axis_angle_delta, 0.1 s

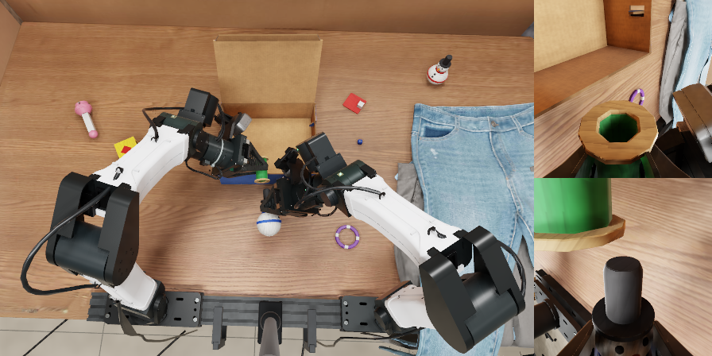R 209 7 108, -8 68 -73, 11 -72 -69, 30. L 290 30 127, -7 -79 -61, -2 -61 79, 24. Camera -8 6 910, 33 1 -94, 3 -100 0

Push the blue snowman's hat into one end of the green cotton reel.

right position: 0.3 0.6 1.3; rotation: 0.90 -0.19 0.39 2.7; gripper: 1.9
left gripper: 1.2
